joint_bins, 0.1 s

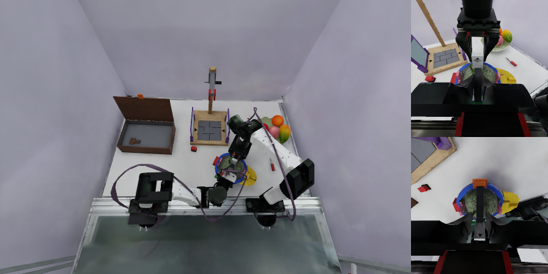R joints 32 88 79 -76 5 60, 219 -150 168, 12 -4 -99, -47 -88 -2, 38. L joints -91 106 48 56 -63 -1, 152 -117 164, 89 -46 -3, -46 -89 0, 18. Camera -132 25 973, 50 -2 -87, -1 -100 2

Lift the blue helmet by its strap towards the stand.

128 128 128 128 128 128 105 128 128 128 128 128 128 0
